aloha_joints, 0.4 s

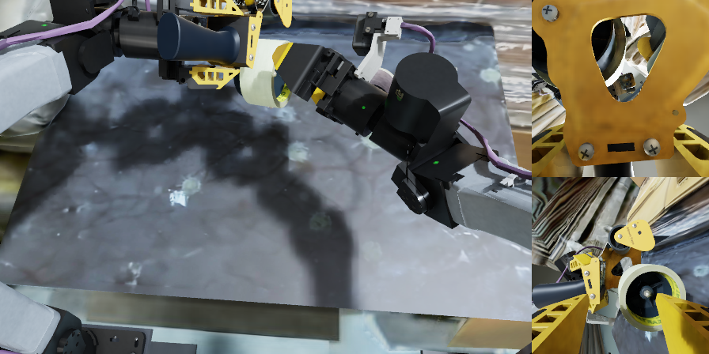R joints 34 93 48 42 -17 58, 370 2 247, 62 78 -6, 37 -36 -86, 72. L joints -10 100 73 -3 76 -108, 376 80 276, 4 -99 -12, 74 -5 67, 60. Camera 27 -7 663, 40 8 -92, 7 -100 -5
[-0.178, 1.742, 1.278, -0.055, 1.328, -1.890, 0.65, 0.593, 1.627, 0.835, 0.734, -0.302, 1.016, 0.78]

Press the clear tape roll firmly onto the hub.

[-0.178, 1.742, 1.278, -0.055, 1.328, -1.890, 0.23, 0.528, 1.704, 0.801, 0.882, -0.484, 0.696, 0.81]
